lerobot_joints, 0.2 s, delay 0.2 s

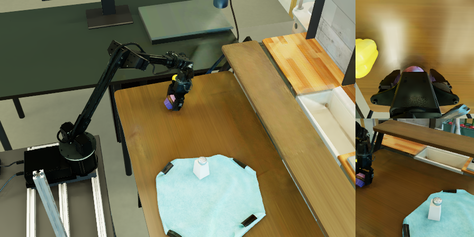R joints 32 45 -12 9 69 24, 317 218 24, -26 -1 -97, 5 -100 -1, 55. Camera 76 -806 1030, 17 68 -72, 97 -24 0
{"j1.pos": 31.9, "j2.pos": 44.9, "j3.pos": -11.6, "j4.pos": 9.1, "j5.pos": 68.7, "j6.pos": 24.4, "grip.pos": 99}

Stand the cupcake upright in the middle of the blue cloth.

{"j1.pos": 31.8, "j2.pos": 44.0, "j3.pos": -11.1, "j4.pos": 9.1, "j5.pos": 69.0, "j6.pos": 24.4, "grip.pos": 70}
